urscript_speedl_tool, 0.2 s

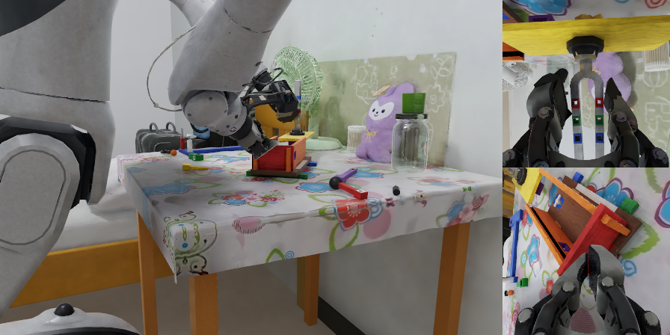R 36 135 856, 51 49 70, 36 62 -70, 0. L 123 85 1155, 67 72 -20, 31 -2 95, 38. Camera 207, 0 20 98, 100 0 0

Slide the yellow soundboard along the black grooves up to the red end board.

speedl(in_tool([0.000, 0.000, 0.000, 0.00, 0.00, 0.00]), a=5) # right
rq_move(255) # right
speedl(in_tool([-0.005, -0.018, -0.001, 0.00, 0.01, 0.03]), a=5) # left
rq_move(197) # left
